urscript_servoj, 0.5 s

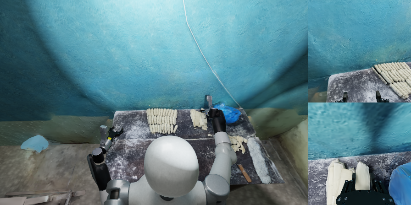R joints 66 35 -48 -35 57 45 0, 709 -436 79, 67 -6 -74, -10 -99 -1, 36. L joints 5 16 -32 -124 -9 51 -44, 458 335 213, 92 -27 -28, -26 -96 5, 69. Camera -90 49 1144, 66 0 -76, -2 -100 -1
servoj([1.1522, 0.6171, -0.8339, -0.6029, 0.9868, 0.7911, 0.0035]) # right
rq_move(124) # right
servoj([0.0830, 0.2749, -0.5546, -2.1702, -0.1596, 0.8884, -0.7663]) # left
rq_move(0) # left

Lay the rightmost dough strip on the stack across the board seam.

servoj([0.8544, 0.7598, -0.6416, -1.1391, 1.1986, 0.8988, -0.3390]) # right
rq_move(134) # right
